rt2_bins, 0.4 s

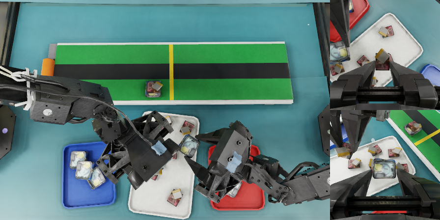R -45 -61 92, 42 69 -59, 86 -52 1, 42. L -78 30 91, -39 -36 -85, -68 73 1, 25. Camera -133 0 685, 28 0 -96, 0 -100 0

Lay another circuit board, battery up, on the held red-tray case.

0 128 128 128 128 128 128 255 158 117 142 130 127 155 255
